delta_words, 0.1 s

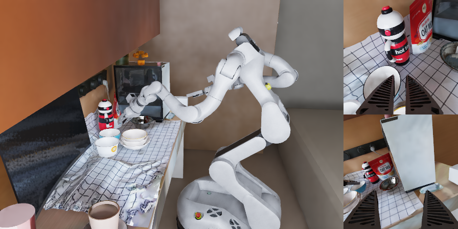R 136 621 2086, -89 37 27, 39 28 88, 119. L -321 722 1838, -57 69 44, 74 19 65, 29. Base. Camera 850, 0 34 94, 100 0 0

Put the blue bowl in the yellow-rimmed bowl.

R right 0 L left 2 down 8 away 1 tipaway 0 open 1 B500500500
